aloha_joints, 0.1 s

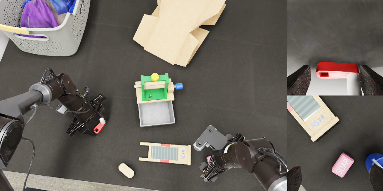R joints 23 80 -39 8 48 -36, 208 -202 94, 7 16 -99, 79 -61 -4, 84. L joints -7 116 -61 -31 54 -47, 281 170 18, -23 -38 -90, 86 -51 0, 59. Camera 85 -12 854, 36 4 -93, 12 -99 0
[-0.123, 2.028, -1.058, -0.539, 0.938, -0.813, 0.59, 0.397, 1.394, -0.683, 0.136, 0.837, -0.632, 0.84]

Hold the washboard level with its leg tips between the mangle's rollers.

[-0.125, 2.033, -1.049, -0.556, 0.921, -0.796, 0.39, 0.476, 1.495, -0.733, 0.229, 0.777, -1.003, 0.84]
